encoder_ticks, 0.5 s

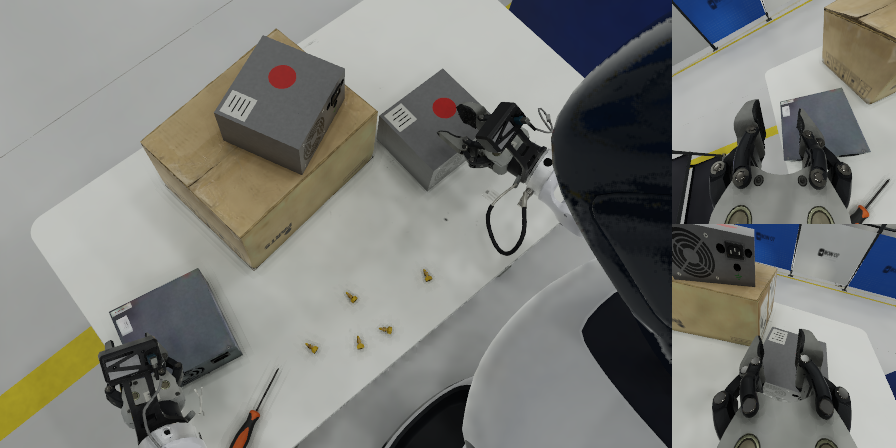R joints -111 -65 88 -110 -82 1 -8, 414 -254 178, 98 17 -10, 19 -96 19, 41. L joints 5 -17 42 -110 14 35 30, 450 329 193, 93 -20 -32, -29 -92 -26, 43. Camera 145 224 1082, 27 -23 -93, -66 -76 0
780,1304,3050,797,1112,2058,1960,41,2110,1860,2523,801,2206,2443,2395,43

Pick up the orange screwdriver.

665,1305,3033,785,1062,2079,1854,40,2021,1911,2584,761,2354,2344,2196,42
